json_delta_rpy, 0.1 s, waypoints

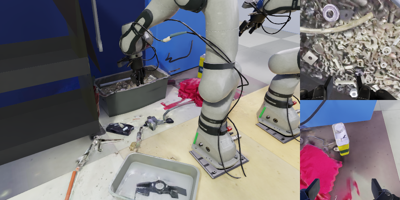R 347 -276 383, 47 -2 -88, 0 -100 2, 89. L 474 353 132, -14 -10 -98, 61 -79 0, 45. Camera -510 787 724, 75 -38 -54, -45 -89 0

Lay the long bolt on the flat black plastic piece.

{"left": {"position": {"x": 0.5, "y": 0.7, "z": -3.0}, "rotation": {"roll": 0.1, "pitch": 0.0, "yaw": 0.2}, "grip": 0.46}}
